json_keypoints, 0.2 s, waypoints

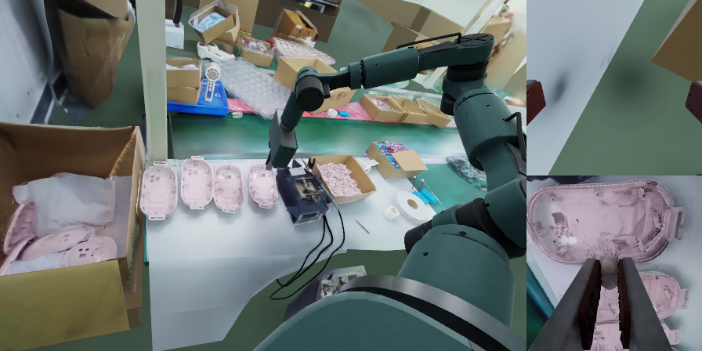R 542 -525 134, 0 0 -100, -74 67 0, 9. L 511 397 -186, 55 -1 -84, -1 -100 0, 86. Base. Head -47 55. Camera 290 -37 641, 33 -62 -71, -68 -68 28
{"right": {"points": [541.7, -525.2, 254.2, 552.8, -534.4, 134.2, 531.6, -515.1, 134.2]}, "left": {"points": [445.5, 398.2, -85.9, 510.4, 344.3, -186.4, 511.7, 450.3, -186.5]}, "base": [0.0, 0.0, 0.000], "head": [-0.823, 0.962]}

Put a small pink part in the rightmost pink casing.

{"right": {"points": [542.1, -526.7, 244.8, 550.0, -532.9, 124.8, 535.2, -519.4, 124.8]}, "left": {"points": [445.6, 398.1, -85.9, 510.5, 344.2, -186.4, 511.8, 450.2, -186.5]}, "head": [-0.822, 0.963]}
